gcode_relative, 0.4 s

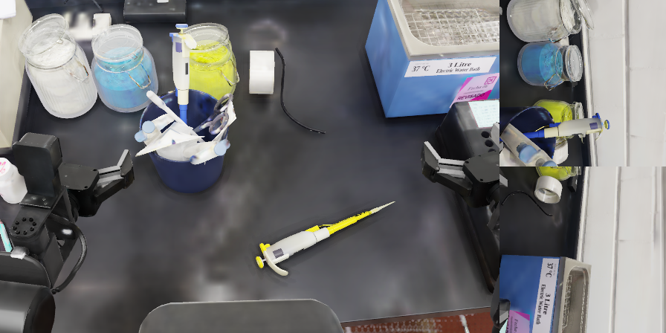R 462 -322 206, 93 27 -23, 29 -96 2, 107. L 459 218 171, 94 -16 -30, -16 -99 2, 107. Camera 6 -1 864, 52 -2 -86, -1 -100 2

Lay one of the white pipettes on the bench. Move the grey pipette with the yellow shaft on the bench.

T1 G91 G1 X-7.1 Y16.2 Z-9.4 A-5.8 B3.0 C6.0 S59.9
T2 G91 G1 X-33.2 Y9.2 Z14.2 A0.2 B0.1 C-0.2 S57.6
